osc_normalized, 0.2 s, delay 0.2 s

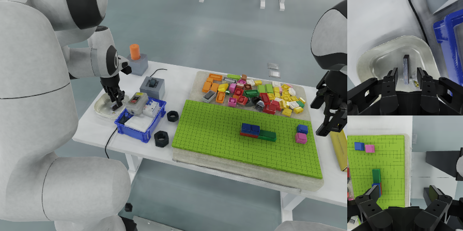R 332 -247 267, 1 1 -100, -100 -1 -1, 85. L 504 437 0, -1 0 -100, -44 -90 1, 34. Camera -115 2 679, 65 18 -74, 26 -96 0

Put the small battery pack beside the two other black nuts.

[0.000, 0.000, 0.000, 0.000, 0.000, 0.000, -1.00, 0.001, -0.001, 0.003, -0.001, -0.004, 0.006, 0.21]
